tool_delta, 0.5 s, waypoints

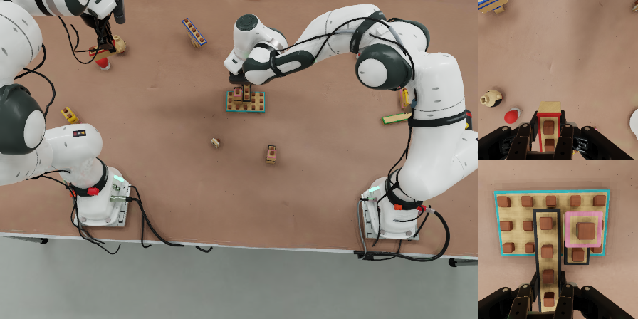R 24 1098 759, 1 100 6, -100 1 2, 32. L -432 838 728, 0 100 0, 20 0 -98, 32. Camera 1138, -1 93 36, 100 1 0

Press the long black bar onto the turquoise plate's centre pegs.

R496503500500500501468 L500500500500500500469
